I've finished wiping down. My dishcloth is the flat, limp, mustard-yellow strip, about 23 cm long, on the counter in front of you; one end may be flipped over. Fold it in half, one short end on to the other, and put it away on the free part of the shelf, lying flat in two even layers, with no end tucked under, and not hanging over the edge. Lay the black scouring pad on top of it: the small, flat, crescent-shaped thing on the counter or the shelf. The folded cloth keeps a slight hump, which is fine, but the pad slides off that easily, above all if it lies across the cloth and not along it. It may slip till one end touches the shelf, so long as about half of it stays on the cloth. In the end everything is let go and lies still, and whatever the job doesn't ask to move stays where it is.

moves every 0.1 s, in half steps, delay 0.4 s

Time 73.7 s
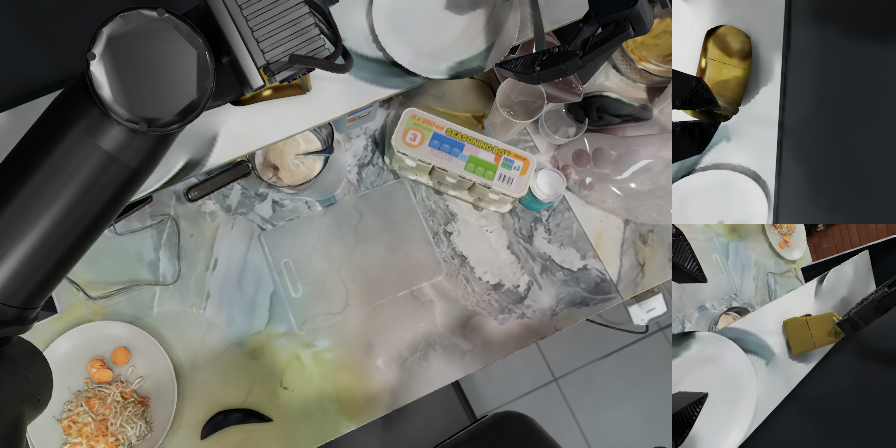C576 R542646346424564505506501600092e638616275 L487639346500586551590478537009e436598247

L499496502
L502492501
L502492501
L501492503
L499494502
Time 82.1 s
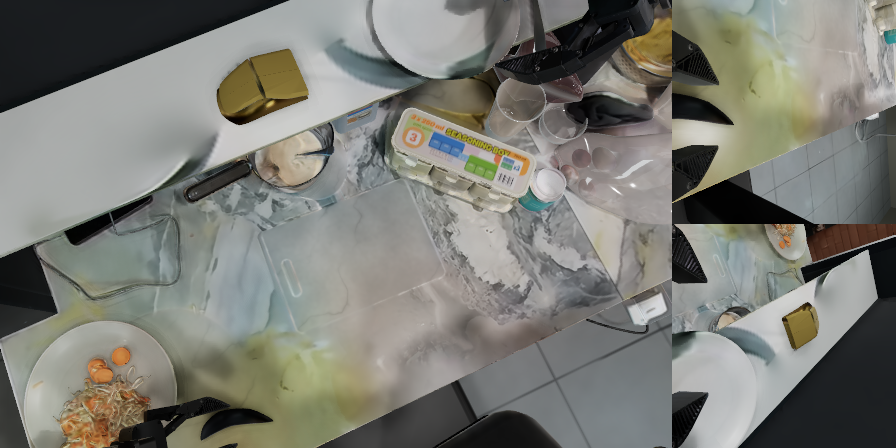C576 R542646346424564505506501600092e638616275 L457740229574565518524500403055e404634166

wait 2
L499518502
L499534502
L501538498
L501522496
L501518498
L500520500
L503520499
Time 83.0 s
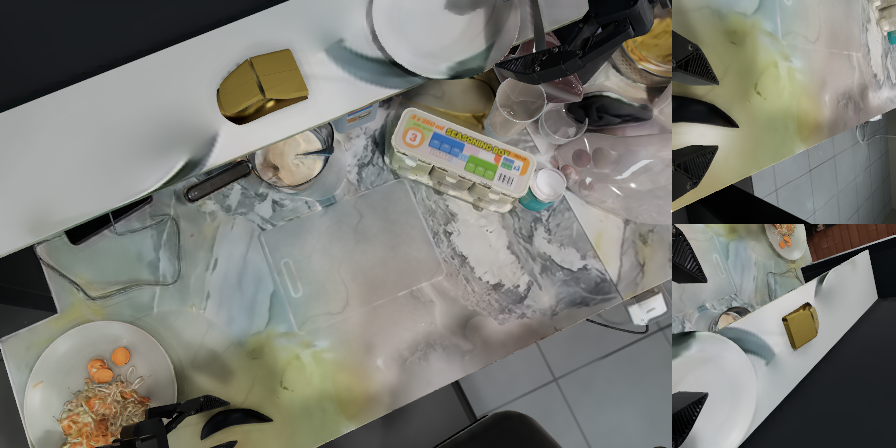C576 R542646346424564505506501600092e638616275 L456742229574565519524500403055e404636167

L503518499
L500518500
L500518500
L501516498
L503510499500500500463
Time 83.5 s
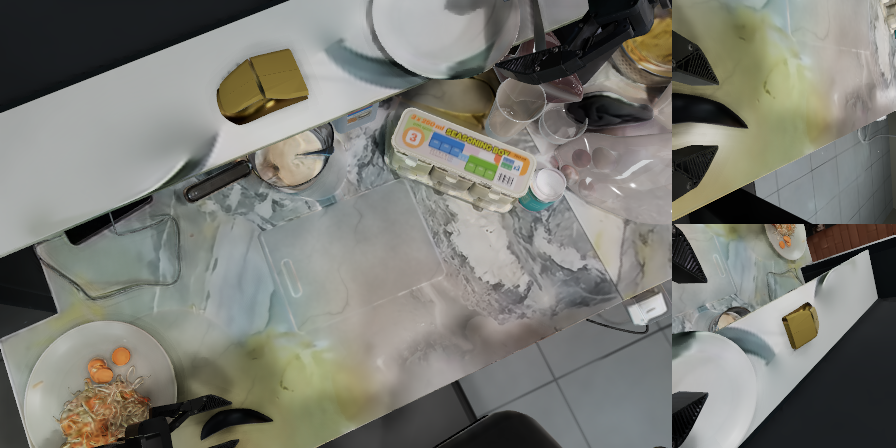C576 R542646346424564505506501600092e638616275 L456747229574565518524500403055e405640169

L501506498500500500463
L501502498500500500471
L499504496500500500488
L499504496500500500490
L499504496498500499490
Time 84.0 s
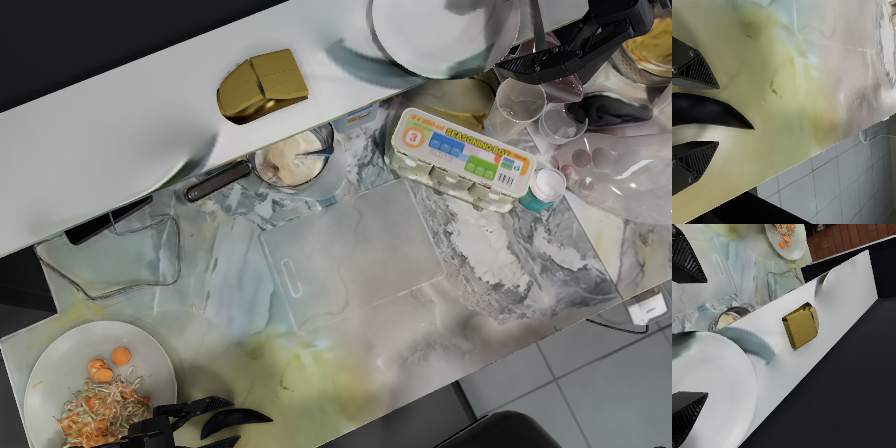C576 R542646346424564505506501600092e638616275 L456751229574565518524500403048e405643171

L501504496497500501490
L501504498
L499504497
L499504497
L499504497
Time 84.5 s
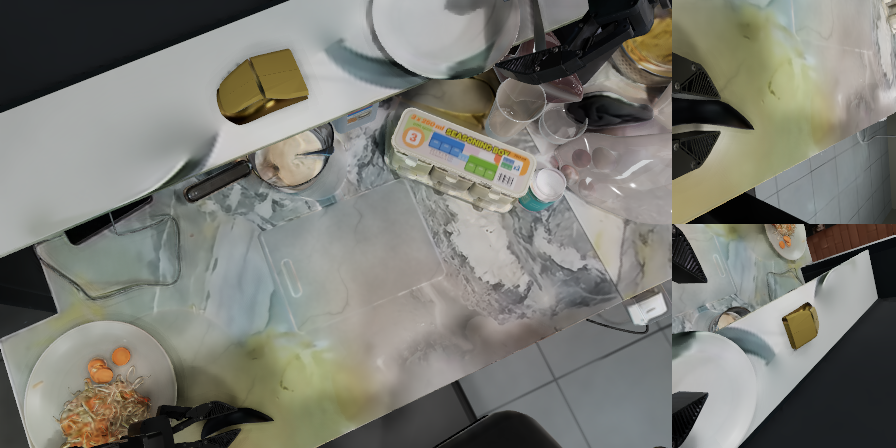C576 R542646346424564505506501600092e638616275 L456750230575564519524500403028e405643171

L499504497
L499504497
L499504497
L499504497
L499504497
L499504497
L499504497
L499504497
L499504497
L499480497
L499456497
L497460501
L497480508
L500494506
L500494506
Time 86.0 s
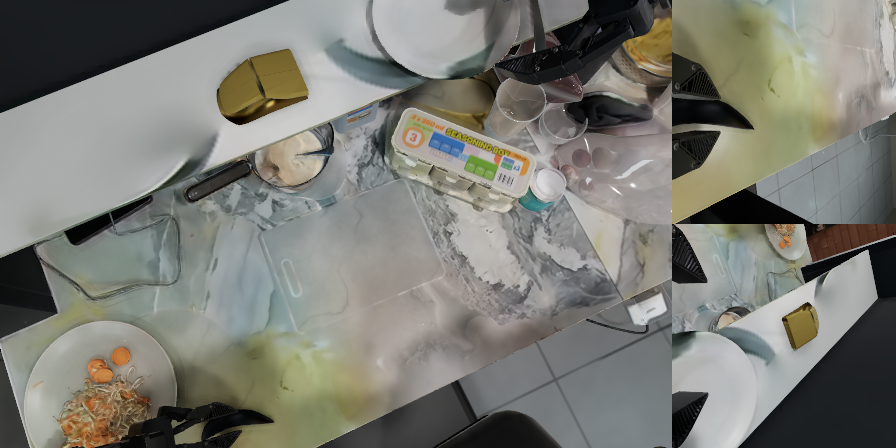C576 R542646346424564505506501600092e638616275 L457749229574565518524499403028e405642170

L500494506
L500496506
L501496504
hold
hold
hold
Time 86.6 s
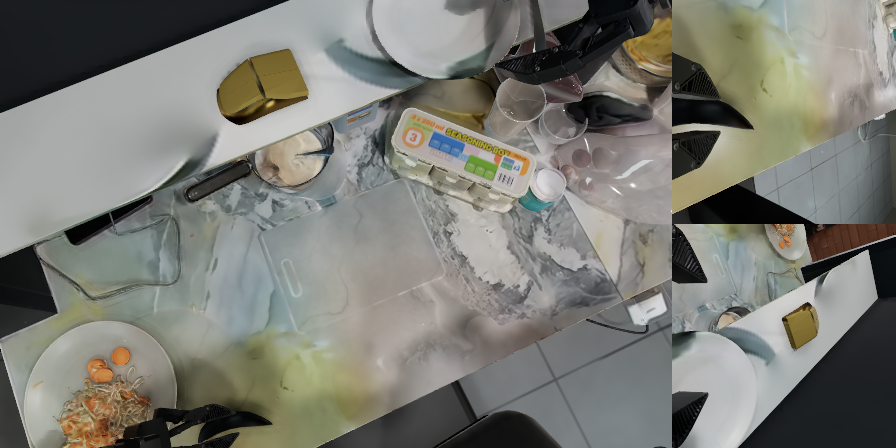C576 R542646346424564505506501600092e638616275 L457745229574565518524499403028e404638168

hold
L500474500
L500450500
L502420520
L507402536502498501490
L513394555504496501490
L514398559
L519398563502496501490
L518398565
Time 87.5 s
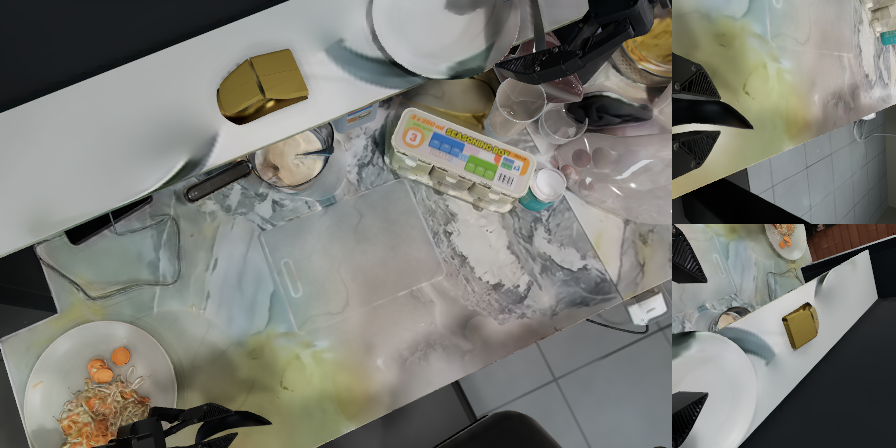C576 R542646346424564505506501600092e638616275 L457736230574564517524498403028e403632165

L520400561502498501490
L519398563504496501490
L517400563
L517398563504498501490
L520398566504498501490
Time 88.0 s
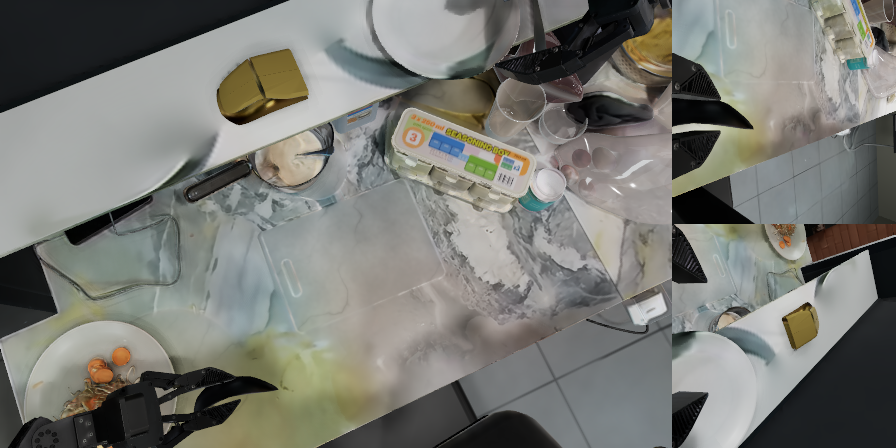C576 R542646346424564505506501600092e638616275 L462708245574564520528498404028e403622161

L522398566504498501490
L520402572504498501490
L519406576504498501490
L520412587504498501490
L517418594504496501490e494536599
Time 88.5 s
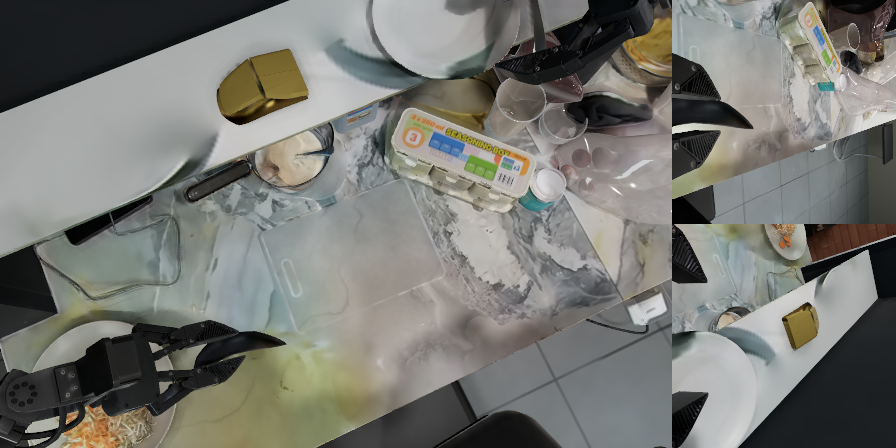C576 R542646346424564505506501600092e638616275 L467684260573564523532498405028e402620165

L517430602e503542613
L520442606
L516458611501498498490
L512460616
L510474617
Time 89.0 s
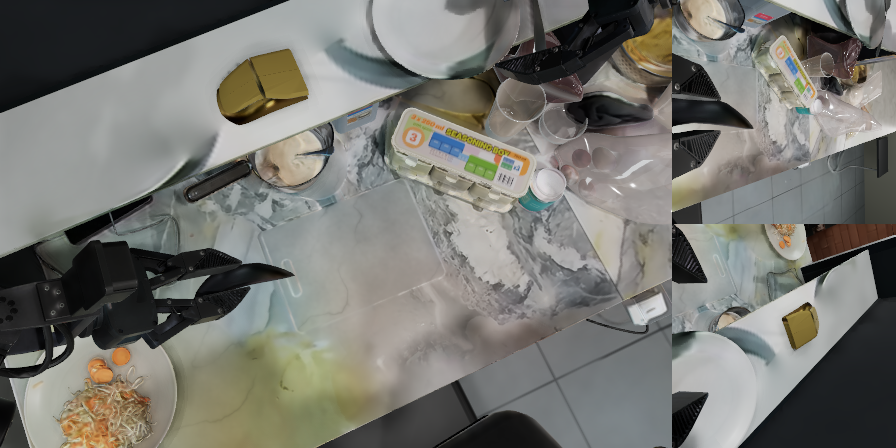C576 R542646346424564505506501600092e638616275 L471664278571565526535499406028e399623180

L509484619500498500490
L509490619
L509492619e558502604
L509494619500498500490e566498600
L513494618
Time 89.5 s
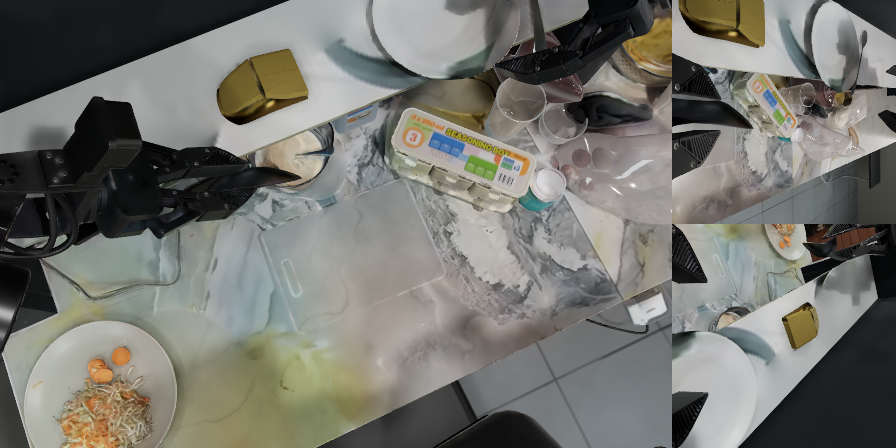C576 R542646346424564505506501600092e638616275 L473654308572564528536500407027e405628211

L510506604
L508518591
L504532550
L504538518
L499536504
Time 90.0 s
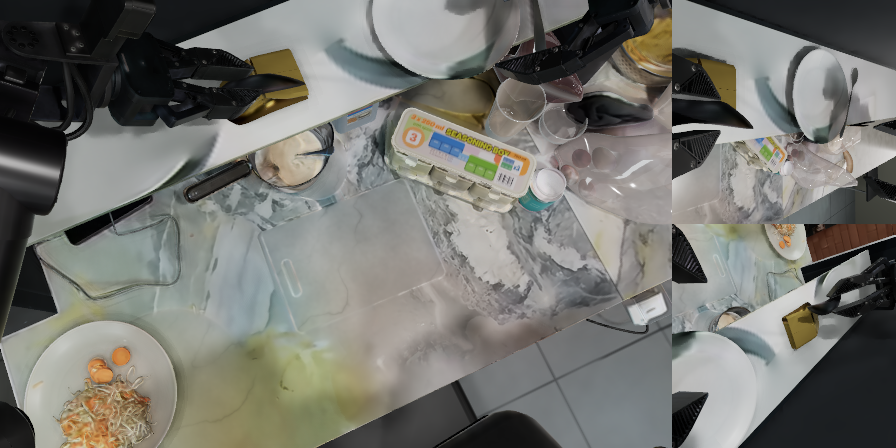C576 R542646346424564505506501600092e638616275 L474653334571564528537500407027e418626234

L498532499
L500518500
L498510499
L497504501
L497504501
